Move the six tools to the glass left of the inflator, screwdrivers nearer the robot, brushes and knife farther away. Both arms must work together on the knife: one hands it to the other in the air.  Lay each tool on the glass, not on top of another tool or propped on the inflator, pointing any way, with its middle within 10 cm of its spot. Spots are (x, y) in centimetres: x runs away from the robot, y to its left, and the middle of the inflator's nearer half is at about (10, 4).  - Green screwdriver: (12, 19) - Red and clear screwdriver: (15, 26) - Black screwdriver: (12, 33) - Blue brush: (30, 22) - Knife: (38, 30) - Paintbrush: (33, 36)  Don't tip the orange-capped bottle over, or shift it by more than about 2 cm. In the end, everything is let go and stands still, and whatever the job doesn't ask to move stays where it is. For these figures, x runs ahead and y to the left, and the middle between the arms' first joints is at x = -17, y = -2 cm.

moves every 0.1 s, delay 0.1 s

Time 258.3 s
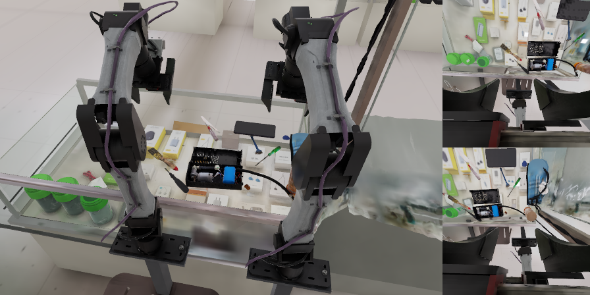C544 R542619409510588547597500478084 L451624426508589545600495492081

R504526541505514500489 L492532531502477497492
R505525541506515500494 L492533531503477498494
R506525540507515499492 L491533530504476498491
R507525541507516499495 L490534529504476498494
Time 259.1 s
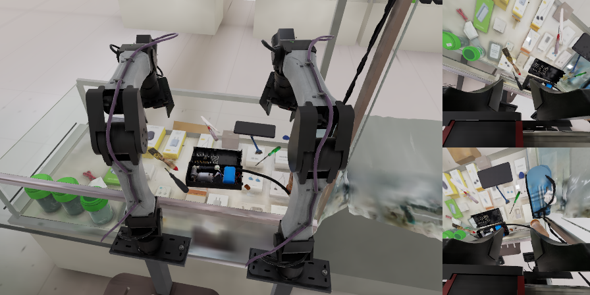C544 R543639429519587546590503456062 L447649437494590542594491533062

R507532535508516499491 L490538519506475499491
R507533533508516499494 L490538519506475499494
R507534531508516499491 L489538517507474499491
R507534531508516499494 L489539514507474499494
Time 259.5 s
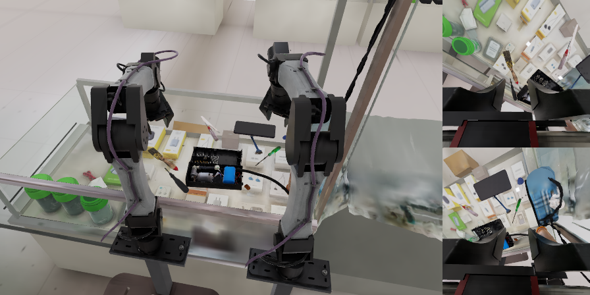C544 R544651437525586545584505445052 L446663439486590541584490553052

R507536530508516499491 L490538509506477500492
R507537528509516499494 L491537507504479500495
R507538524508516499491 L493532504501485501500
R507535521508515499494 L495527503498490501500
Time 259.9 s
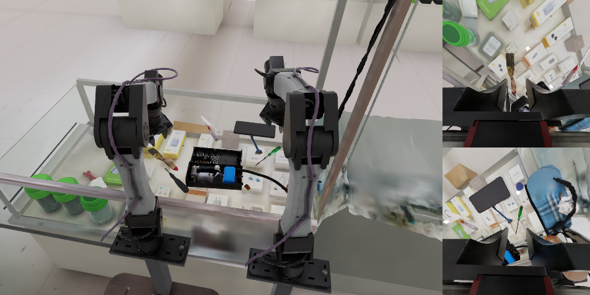C544 R545664443530585544576507435041 L444676439479590538573489568044

R506524518507512499500 L496518502498494501500
R505521513506510498500 L497511501499496501500
R505518510504508498500 L497506500499497501500
R505519507502507497500 L497505499
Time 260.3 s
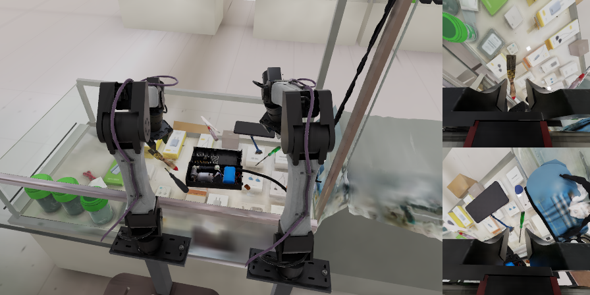C544 R546672446533583545570510430038 L444680439478591536571490570044

R504519505501506497500 L497506499498498502500
R504517502500505497500 L497505499
R503515501499504497500 L497504499
R503513500499503497500 L497503499
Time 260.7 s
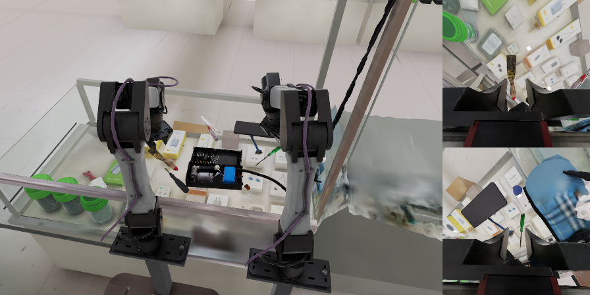C544 R547676447534583543568510428038 L444681439478591535571490570044

R503514500498503497500 L498502499
R503513499498503497500 L498502499
R502512499498503497500 L498502499
R502510499499502497500
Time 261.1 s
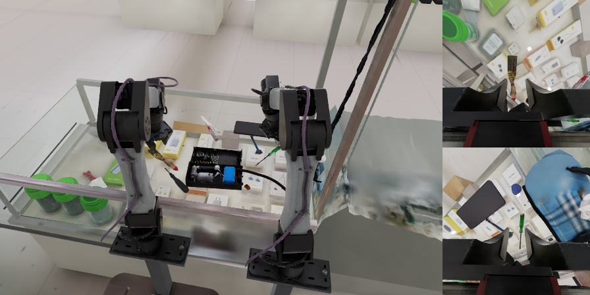C544 R547679446534584541568508427038 L443682439476591534570491571044

R503507499499502497500
R503505500499502497500
R502505499499502497500
R502505499499502497500
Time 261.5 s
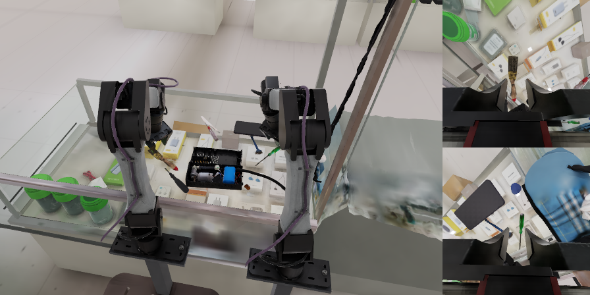C544 R547680446534585541568508427038 L443682439476591534569492572044

R503504500500502497500
R502504500500502497500
R501503500
hold
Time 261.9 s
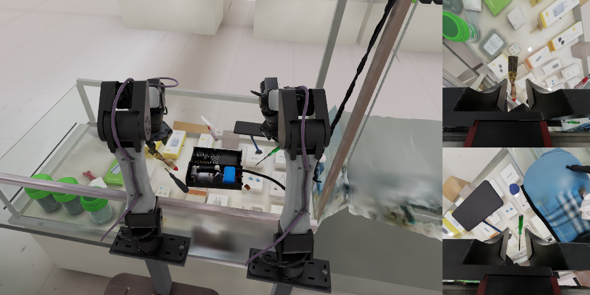C544 R547681446537584540567506426038 L443682439476591534569492572044

hold
hold
hold
hold
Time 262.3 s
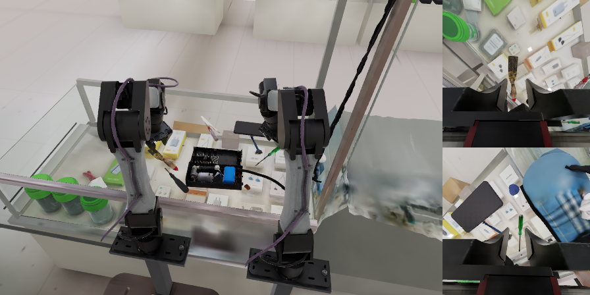C544 R547681446538583540567505426038 L443682439476591534569492572044

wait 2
R500501499 L501501499
R500503499499500501500 L502503498499501500500
R500509498497501500500 L503509496497502500500
R500514497496502500500 L504515492495504500500
R501517496495501500500 L503519491494503500500
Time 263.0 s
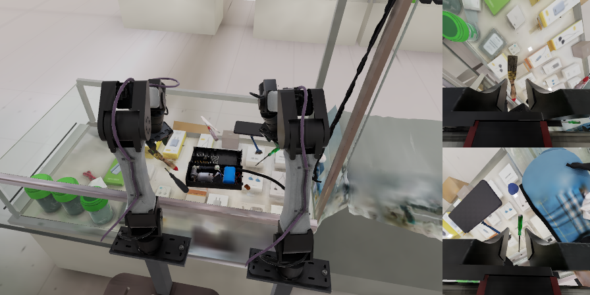C544 R547684446538584538566504425038 L444683438476591533570493571044

R501515497495501500500 L502520490494503499500
R501508498497501500500 L501513495496503499500
R501507498497500500500 L501511496497502500500
R501506498 L501510498497502499500
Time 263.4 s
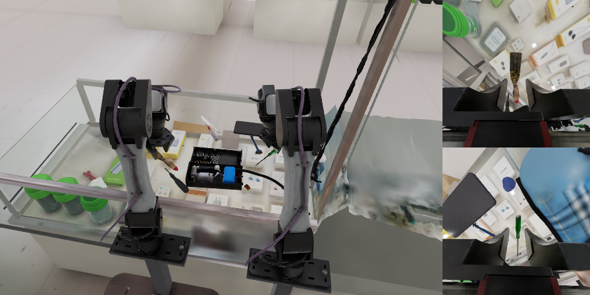C544 R547688445538586534566501425038 L444688436476593527570497571044

R501506498497500500500 L501510497497502499500
R501507498497500500500 L501511497497502499500
R501508497497500500500 L501510497497502499500
R501507498497500500500 L501510497497502499500
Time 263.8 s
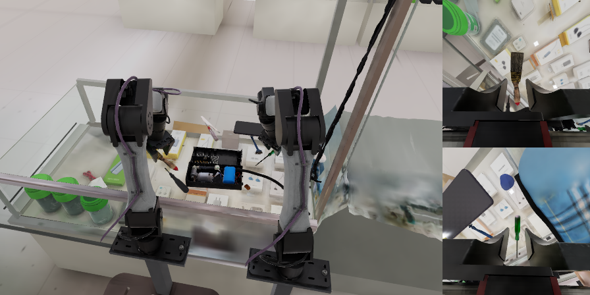C544 R547691444538586533566499425038 L444690435476594524570500571044

R501505498 L501508498498502499500
R500506498 L501508497498502499500
R501507497497500500500 L501509497497502499500
R501507497497500500500 L501509497497502499500
R501507497497500500500 L501509497497502499500
R501507498 L501509497497502499500
R501507497497500500500 L501509497497502499500
R501507498 L501509497497502499500
R500506497 L501509497497502499500
R500506497 L501509497497502499500
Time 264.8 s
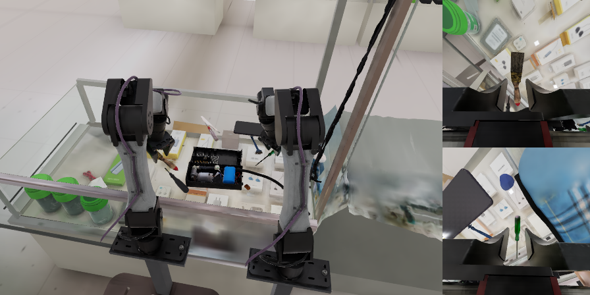C544 R547691445539586532566499425038 L444691435476594524570500571044

R500506497 L501509497497502499500
R500506497 L501509497497502499500
R500506497 L501509497497502499500
R500506497 L501509497497502499500
R500506497 L501509497497502499500
R500506497 L501509497497502499500
R500506497 L501504497497502499500
R500506496 L501499497497502499500
R500506496 L501499497497502499500
R500506496 L501499498498502499500
R500506496 L501500498498502499486
R500506496 L501501498498502499486
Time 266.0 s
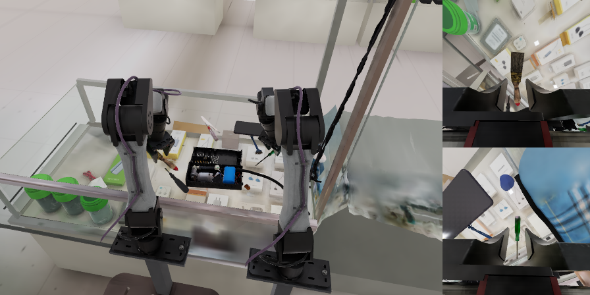C544 R547691445539586532566498425038 L444691435476594524570500571039

R500506496 L501500498498502499487
R500506496 L501500498498502500495
R500506496 L501500498498502500492
R500506496 L500500498498502500495
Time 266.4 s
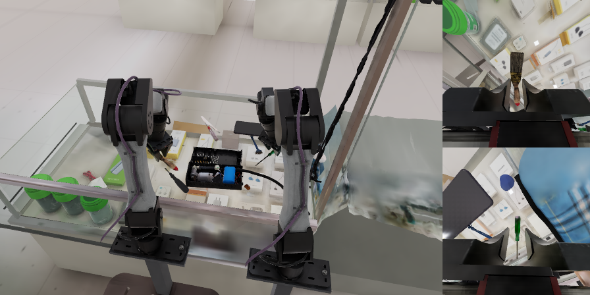C544 R547691445539586532566498425038 L445691435476594524571500571024

R500506496 L500500498498502500493
R500506496 L500500498498501500495
R500506496 L500500498498501500480
R500506496 L500500498498501499481
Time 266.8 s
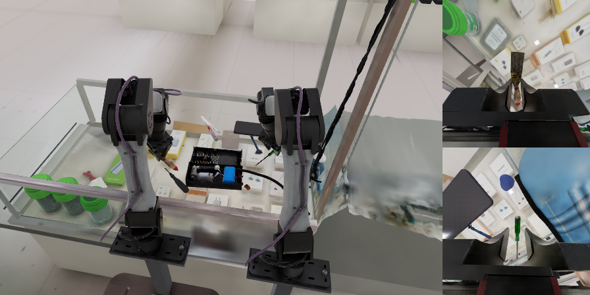C544 R547691445539586532566498425038 L445691435477594523572500570019

R500506496 L500498499500500499482
R500506496 L500496500501500499482
R500503496 L501483504506500499482
R500499496 L500471507510500500490
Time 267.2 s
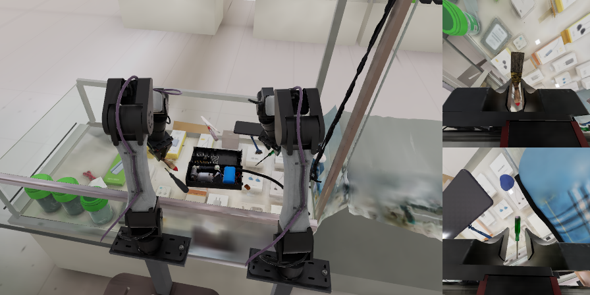C544 R547691445539586532566498425038 L444691435477594523572501569019

R500499496 L499458513514500500490
R500499496 L498446520518500500490
R500499496 L498454519516499500490
R500500496497500501479 L496461528513499500490
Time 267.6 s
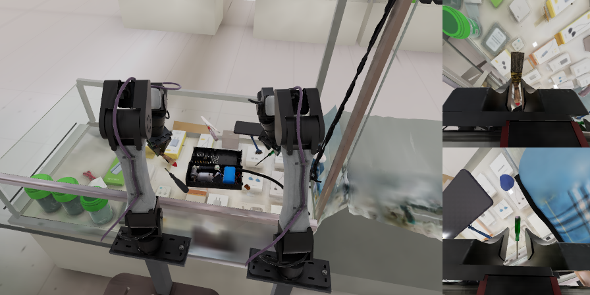C544 R547691445539586532566498425038 L444682437477592531573495569019

R500500497498500501479 L493468534509500500490
R499500497498500501481 L489473543506500500490
R499500497499500501493 L486481546504500500490
R498500497499500501484 L484490542
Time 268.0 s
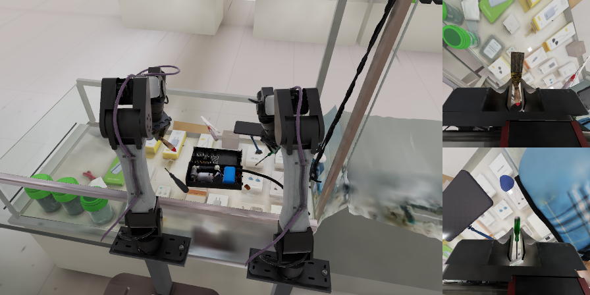C544 R548691445540586532566498425013 L443674449476590536573493568019

R498500497499500501487 L483492539500499499490
R498498498500500502488 L482492540
R499495499500500502488 L481492542501500499490
R498482502504499502488 L480496539
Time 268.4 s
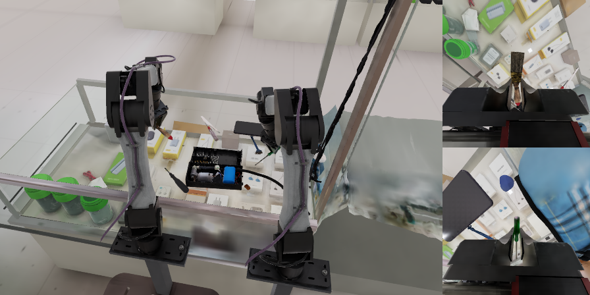C544 R548691445540586532566497425012 L437674464476591534573494568019

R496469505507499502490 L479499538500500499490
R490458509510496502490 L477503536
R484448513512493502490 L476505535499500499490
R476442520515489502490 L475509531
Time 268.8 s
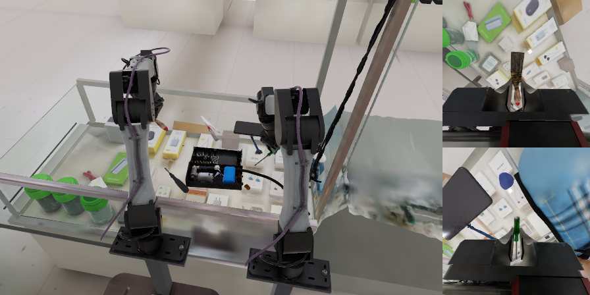C544 R547689444538587531566498425012 L432676475476592532574496568019

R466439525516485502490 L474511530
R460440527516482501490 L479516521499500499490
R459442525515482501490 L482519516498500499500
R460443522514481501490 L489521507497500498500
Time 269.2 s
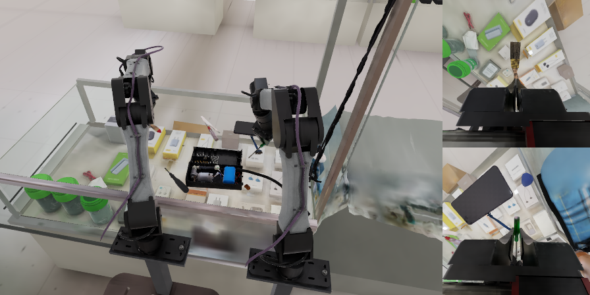C544 R537681449532585542575504435012 L426681483476592530574497568000

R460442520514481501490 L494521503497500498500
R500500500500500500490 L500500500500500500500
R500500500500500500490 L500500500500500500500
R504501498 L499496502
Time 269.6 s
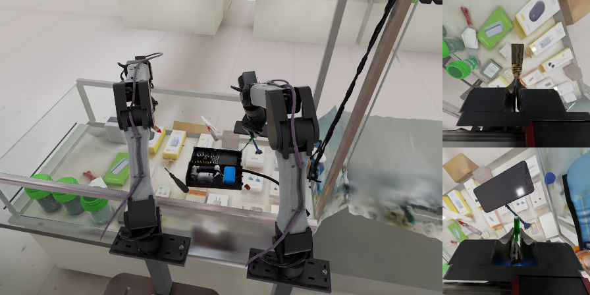C544 R530678450527585545581505442012 L425687482477594525574501567000

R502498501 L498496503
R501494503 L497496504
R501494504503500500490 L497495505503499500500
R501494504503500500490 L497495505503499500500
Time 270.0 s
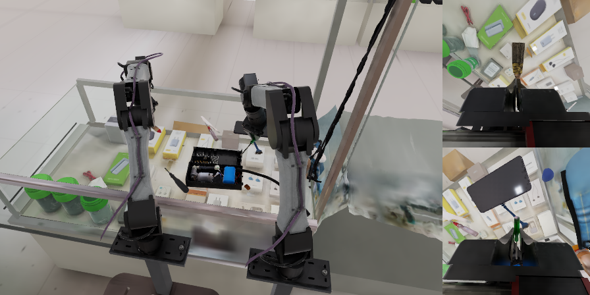C544 R530679449527586544581504442012 L425687482477594524574501567000

R501493504503500500490 L498495505503499500500
R501494504503500500490 L498495505503499500500
R500494504503500500490 L499496505503499500500
R501494504503500500490 L499496504
R501494504503500500490 L499496504
R501494504503500500490 L499496504
R500494504503500500490 L499496504
R500494504503500500490 L499496504
R500495503 L499496504
R500495502 L499497503
R501495501 L500498503
R501495501 L500498501
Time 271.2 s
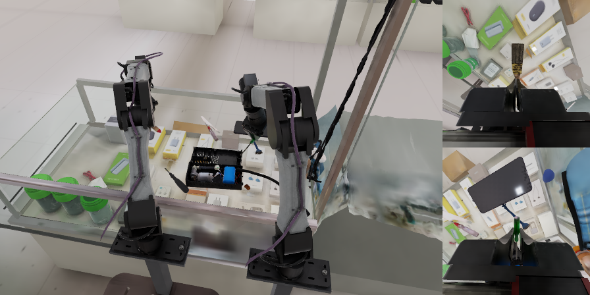C544 R530679450527585545581505442012 L425686482477594526574500567000

R501495501
R501495501
R501497501
hold
